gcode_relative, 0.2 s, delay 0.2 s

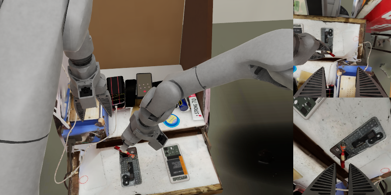R 486 119 69, 23 35 -91, -84 54 -1, 32. L 489 200 252, 5 1 -100, -14 99 0, 81. Camera -64 49 906, 69 -2 -73, -5 -100 -2

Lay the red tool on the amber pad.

T1 G91 G1 X0.0 Y-0.2 Z-15.1 A0.0 B0.0 C0.0 S32.2
T2 G91 G1 X0.0 Y0.0 Z0.0 A0.0 B0.0 C0.0 S81.5
